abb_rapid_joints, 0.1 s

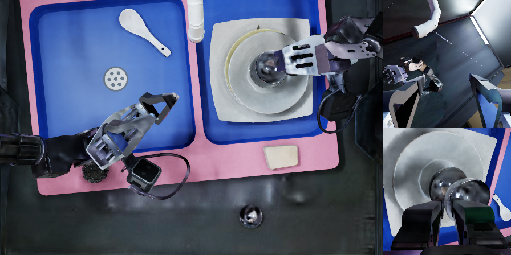R joints -31 -19 40 18 52 -141, 112 -182 129, -6 37 -93, -17 91 37, 5. L joints -10 16 47 152 102 -56, 22 39 286, 32 -74 60, -51 40 76, 62. Camera -2 0 859, -1 -1 -100, 0 -100 1
T_ROB_R: MoveAbsJ [-31.4,-18.7,40.2,18.2,51.6,-140.9], vmax, fine, tool0;
T_ROB_R: g_MoveTo 5.3;
T_ROB_L: MoveAbsJ [-10.2,15.7,47.0,152.4,101.7,-56.4], vmax, fine, tool0;
T_ROB_L: g_MoveTo 61.8;

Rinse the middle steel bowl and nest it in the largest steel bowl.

T_ROB_R: MoveAbsJ [-31.8,-16.1,43.6,19.9,46.5,-143.5], vmax, fine, tool0;
T_ROB_R: g_MoveTo 0.0;
T_ROB_L: MoveAbsJ [-10.6,15.3,47.8,151.6,101.2,-85.8], vmax, fine, tool0;
T_ROB_L: g_MoveTo 62.8;
